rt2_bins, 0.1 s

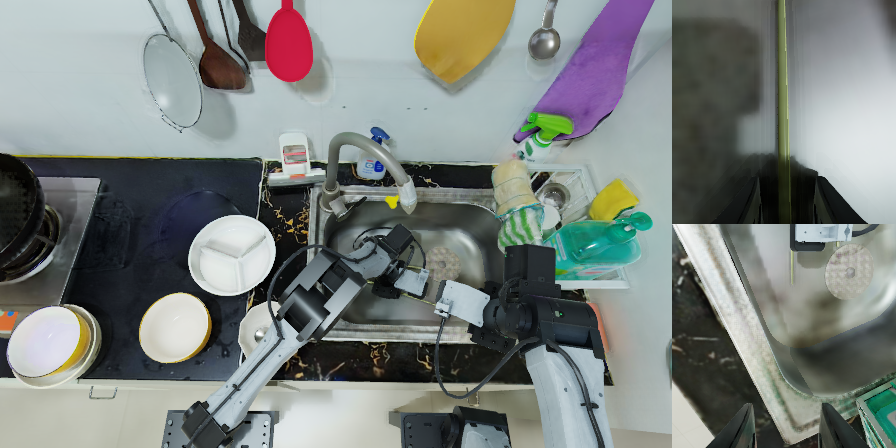R 203 -256 327, 23 -3 -97, 92 -31 23, 31. L 332 -163 15, -16 -40 -90, -94 33 2, 28. Camera 63 14 1003, 43 -1 -90, 1 -100 1

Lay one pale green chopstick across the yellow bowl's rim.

0 128 128 128 128 128 128 171 128 128 128 128 128 128 184
